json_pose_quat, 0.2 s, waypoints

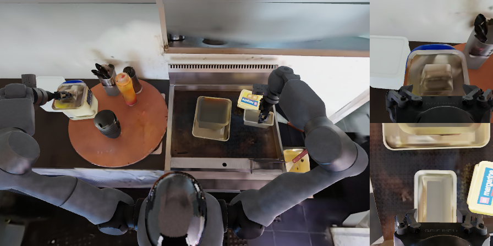R 463 -369 226, -1 0 -100, 99 -17 0, 70. L 542 612 282, 55 4 -83, 8 -100 0, 94. Camera -24 -28 1182, 43 3 -90, 2 -100 -2
{"right": {"position": [0.463, -0.369, 0.226], "rotation": [0.000, -0.765, -0.644, 0.003], "gripper": 0.070}, "left": {"position": [0.542, 0.612, 0.282], "rotation": [0.011, -0.956, -0.036, -0.290], "gripper": 0.094}}

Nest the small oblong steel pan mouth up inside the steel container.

{"right": {"position": [0.468, -0.368, 0.272], "rotation": [-0.003, -0.765, -0.644, -0.002], "gripper": 0.056}}
